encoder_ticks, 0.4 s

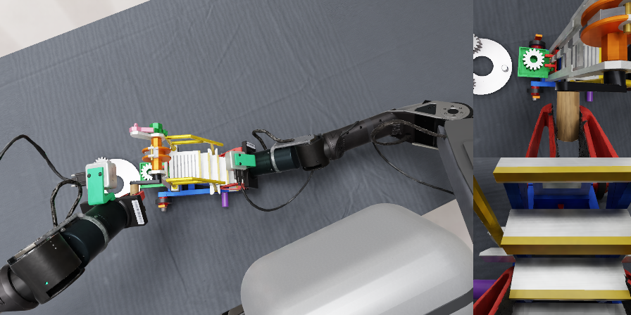R joints 3 146 -66 -67 -28 32, 386 18 50, 32 80 -50, 93 -37 0, 72. L joints -47 117 -38 15 64 -67, 374 202 264, 36 -40 -84, -35 -90 27, 14. Camera 217 68 923, 21 -10 -97, -44 -90 0
2078,3712,1296,1287,1728,2413,72,1511,3382,1618,2219,2771,1282,14

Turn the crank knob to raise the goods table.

2077,3712,1298,1289,1720,2415,31,1460,3393,1629,2196,2787,1255,0
